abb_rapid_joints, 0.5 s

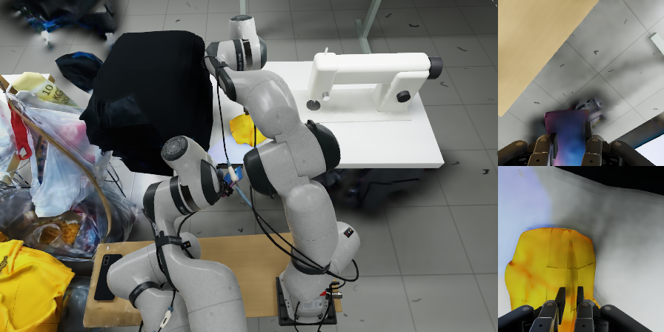R joints 42 24 -30 -85 13 95 -97, 584 -30 817, -20 -2 -98, 94 29 -19, 18. L joints 23 -79 -42 -165 -56 95 -122, 260 51 806, 15 -24 -96, 71 70 -7, 31. Camera -149 -38 1696, 48 1 -88, -2 -100 -2
T_ROB_R: MoveAbsJ [41.6,24.1,-29.6,-85.3,12.9,94.8,-96.9], vmax, fine, tool0;
T_ROB_R: g_MoveTo 17.5;
T_ROB_L: MoveAbsJ [23.2,-78.7,-41.7,-164.5,-56.3,94.8,-122.3], vmax, fine, tool0;
T_ROB_L: g_MoveTo 31.0;

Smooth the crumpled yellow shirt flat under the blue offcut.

T_ROB_R: MoveAbsJ [41.7,23.9,-29.4,-86.8,12.8,96.3,-96.9], vmax, fine, tool0;
T_ROB_R: g_MoveTo 18.2;
T_ROB_L: g_MoveTo 0.0;
